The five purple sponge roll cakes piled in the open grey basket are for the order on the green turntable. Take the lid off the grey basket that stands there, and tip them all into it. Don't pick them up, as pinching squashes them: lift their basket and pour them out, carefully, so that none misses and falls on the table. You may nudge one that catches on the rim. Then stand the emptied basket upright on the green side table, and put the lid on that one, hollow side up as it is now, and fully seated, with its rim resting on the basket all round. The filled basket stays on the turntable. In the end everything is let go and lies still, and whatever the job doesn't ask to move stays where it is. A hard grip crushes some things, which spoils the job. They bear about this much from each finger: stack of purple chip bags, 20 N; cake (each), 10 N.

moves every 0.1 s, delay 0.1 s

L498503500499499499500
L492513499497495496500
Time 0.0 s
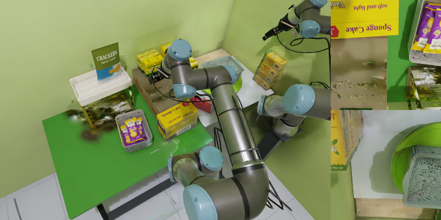C553 R647686523473588539416498446088 L493683434478588543412501453088

L482529498493489491500
L471548495489482484500
L459567489485474477500
L448584480482466471500
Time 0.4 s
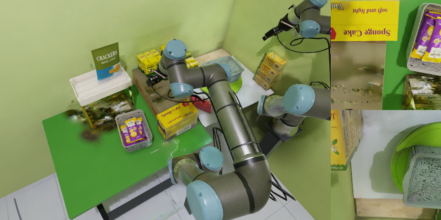C553 R647686523473588539416498446088 L489689433480591537416504446088

L439597469481459465500
L434607457481453459500
L449585463486462467500
L449588453488459465500
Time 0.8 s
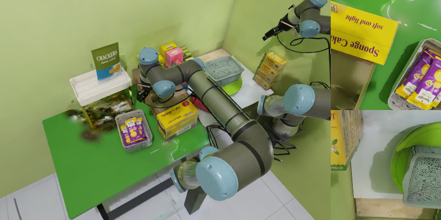C553 R647686523473588539416498446088 L475712427498598518439513422088

L451589445490456463500
L452595435491451459500
L463575446494460468500
L467574443496459467500
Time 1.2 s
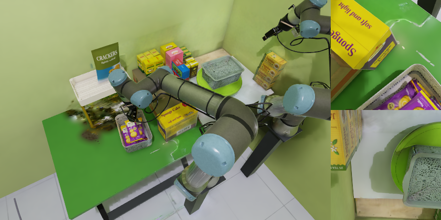C553 R647686523473588539416498446088 L464733414522597513476518405088

L472569442497460469500
L475566442498461469500
L480559447499465472500
L485545458500472478500
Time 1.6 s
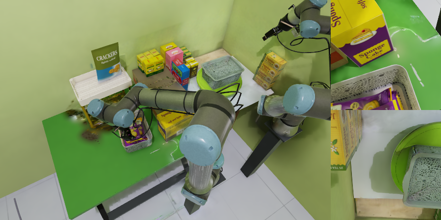C553 R647686523473588539416498446088 L457750401542589521513517402088

L491530472500481486500
L495517483500489492500
L497509491500494496500
L499504496500497498500
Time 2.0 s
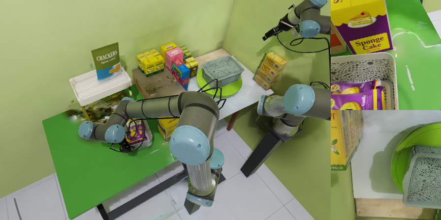C553 R647686523473588539416498446088 L454759393549582529533513407088

L499502498
hold
R497503501500497499500
R490511503499489495500
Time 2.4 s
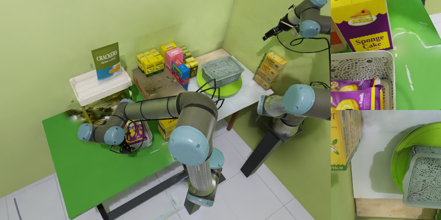C553 R647686523473588539416498446088 L454760392550581530535513407088

R478523505499476490500
R463538507498461483500
R447552507498447478500
R431565504498435473500
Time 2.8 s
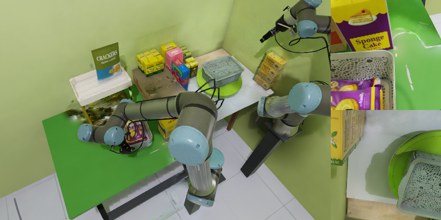C553 R642690524473590534426503433088 L454760392550581530535513407088

R418575498499427471500
R409581490499422470500
R406583482500422471500
R411578475500427473500
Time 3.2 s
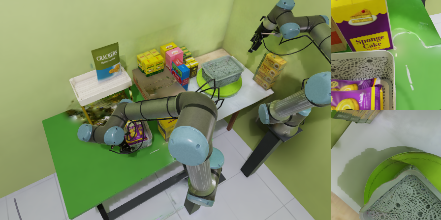C553 R624707524480596519477514404088 L454760392550581530535513407088

R422569473501437477500
R441553475501452483500
R461535482500468488500
R477521489500481493500
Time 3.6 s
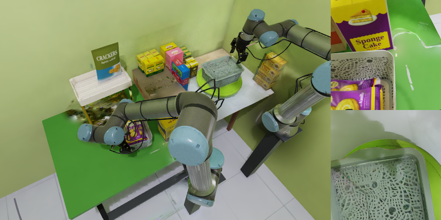C553 R605723519491599512532514406088 L454760392550581530535513407088

R488511494500490496500
R494505497500495498500
R497502499
hold
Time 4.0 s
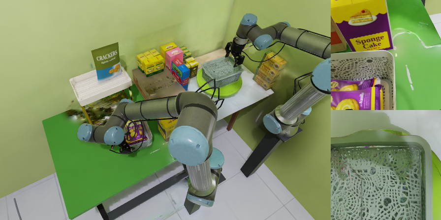C553 R601727516495599510544512411088 L454760392550581530535513407088

hold
hold
hold
hold
R502504496500500501460 L501503500500500500468
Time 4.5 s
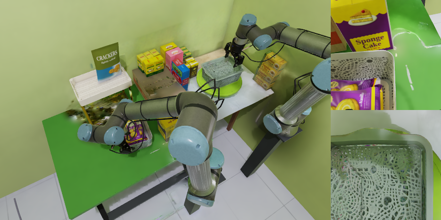C553 R601728516495599511545512411088 L454760392550581530535513407088

R503508492500500500460 L502506501500500500468
R504512488500500500460 L502509501500500500468
R504515485 L503511501
R504516483500500500470 L503512501500500500480
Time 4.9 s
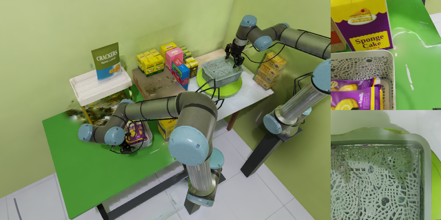C553 R601729515495599511545512411071 L454760392549582530535513407070

R503514485500500500484 L503510501500500500493
R504514485 L503510501
R504514484 L504511502
R504515483 L504512502
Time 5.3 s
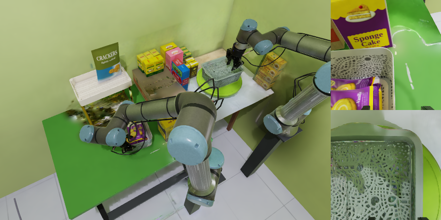C553 R602733512495599511545512411048 L455763392549582530535513407056

R504513485 L504511502
R504515486 L505512503
R504516486 L505512503
R504518486 L506513503
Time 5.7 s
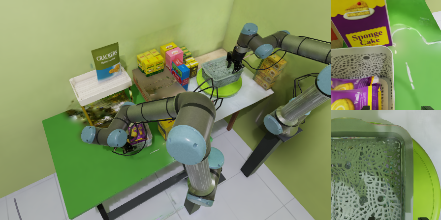C553 R603736508495599511545512411048 L456765392549582530535513407056

R503520488 L507514504
R502521490 L508515505
R502520493 L508515505500500499460
R501518496 L509515505500500499460
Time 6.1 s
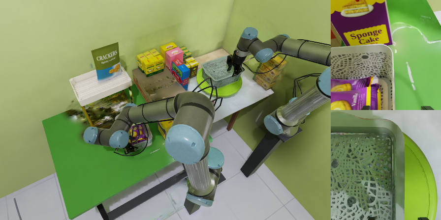C553 R603740506495599511545512411048 L457768393549582530535513407056

R501515497 L509515505500500499460
R501513498 L509514505
R501510499500499500460 L508513505500500500471
R501508499500499500460 L507512505500500500485
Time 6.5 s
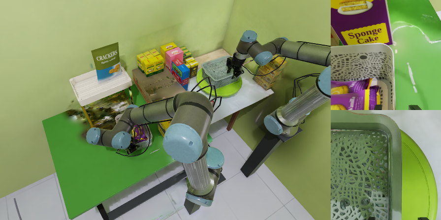C553 R603744505495599511545512411048 L459772394550581530535513407024

R501506499500499500460 L506510504
R501504499 L505509503
R501502499499500500461 L503506502500500500485
R500502499499500500476 L502504502500500500485
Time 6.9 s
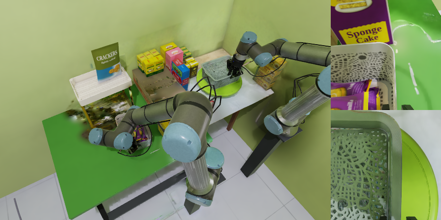C553 R603745505494599511546512412019 L461774395550582530535513407016

R500501499499500500487 L501502501500500500485
R500501499499500500487
R500495499500500500487 L501496500500500499494
R500489499 L501491500
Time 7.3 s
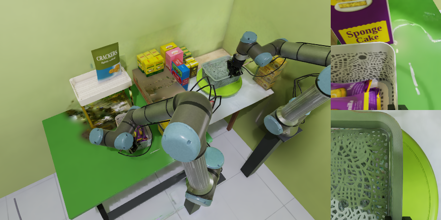C553 R604745505494599511546512412013 L461775396549582530535513407004

R500486499 L501488500
R499481499 L500483500
R498478498 L499479500
R498476497 L499477500
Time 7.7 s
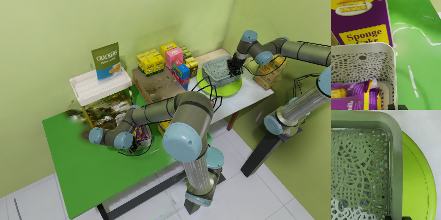C553 R604743505494599511546512412013 L461773396550581530535512407004

R498478497 L499479500500500501496
R497481495 L499483499500501503496
R496484494 L499486498499501504496
R496487493 L498489498499502505496
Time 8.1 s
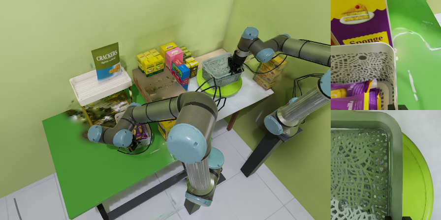C553 R603738504494599511546512412013 L461768396550581530535513407004

R495488493 L499491497499502505496
R495490493 L499493497499502505496
R496490493 L499494497499501504496
R496491494 L499495498499501504496
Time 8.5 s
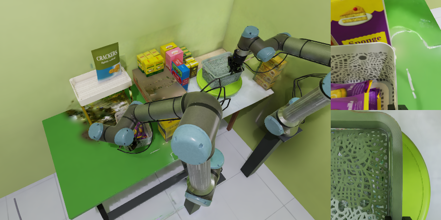C553 R602736502494599511546512412013 L461766395547584528533513406004

R496492494 L499495498499501503496
R497493495 L499496498499501503496
R497494496 L499496498499501503496
R498494496 L499497498499501503496
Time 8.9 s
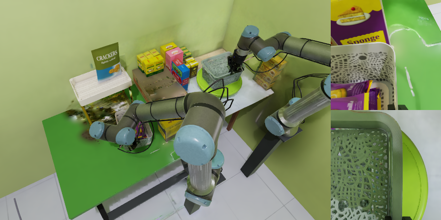C553 R601734501494599511546512412013 L461765394545585527532513406004

R498495496 L499497498499501503496
R498495496 L499498498499501503496
R498495497 L499498498499501503496
R498495497 L499498498499501503496
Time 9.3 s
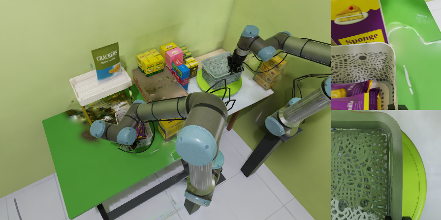C553 R601733500494599511546512412013 L461765394543586526531513406004

R498495497 L499498498499501503496
R498495497 L499499498499501503496
R498495497 L499499498
R498495497 L500499499500501502496
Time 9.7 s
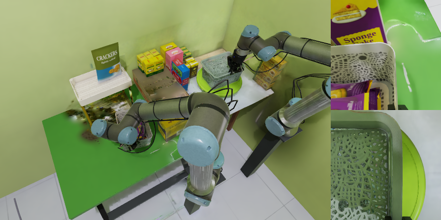C553 R600733499494599511546512412013 L461764393541588525529513405004

R498495497 L500499499500501502496
R498495497 L500500499
R498496497 L500500499499501502496
R498496497
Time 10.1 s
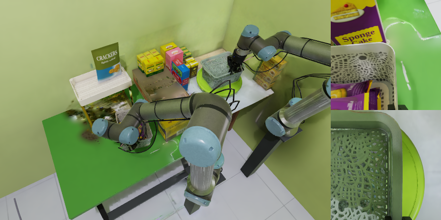C553 R600732498494599511546512412013 L461764393540589524528513405004

R498496498
R499497499
R499497499
R500497500
